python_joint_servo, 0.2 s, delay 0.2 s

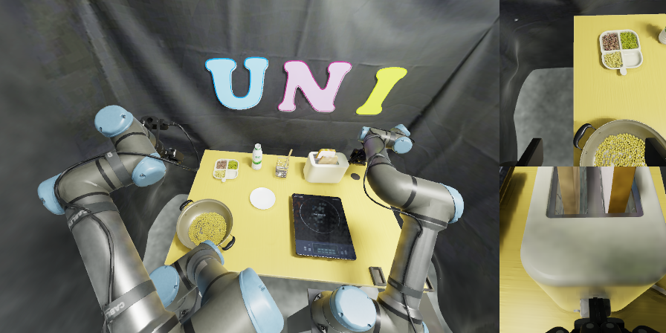R joints -107 -143 -47 -96 123 243, 733 -512 123, -5 61 -79, 100 9 0, 0. L joints -46 -54 -111 -85 72 41, 375 365 420, 47 -1 -88, -2 -100 0, 88. Camera -119 25 962, 67 4 -74, 9 -100 2
right.servo_j([-1.863, -2.499, -0.817, -1.677, 2.148, 4.241])
right.gripper.move(0.000)
left.servo_j([-0.809, -0.944, -1.937, -1.478, 1.262, 0.719])
left.gripper.move(0.088)

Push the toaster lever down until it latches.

right.servo_j([-1.864, -2.504, -0.840, -1.653, 2.147, 4.240])
